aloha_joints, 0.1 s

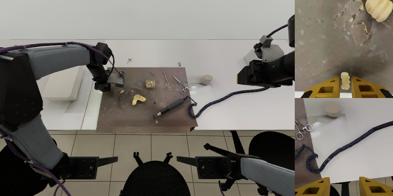R joints -6 78 80 -75 0 1, 277 -342 215, 29 -3 -96, -12 -99 0, 29. L joints -16 119 84 -55 0 69, 365 208 14, -1 0 -100, -100 -9 1, 9. Camera 55 0 555, 42 0 -91, 0 -100 0
[-0.276, 2.081, 1.458, -0.960, -0.003, 1.208, 0.09, -0.110, 1.367, 1.397, -1.304, 0.004, 0.011, 0.31]

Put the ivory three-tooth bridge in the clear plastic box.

[-0.279, 2.066, 1.476, -0.992, -0.003, 1.205, 0.00, -0.110, 1.367, 1.397, -1.304, 0.004, 0.011, 0.32]
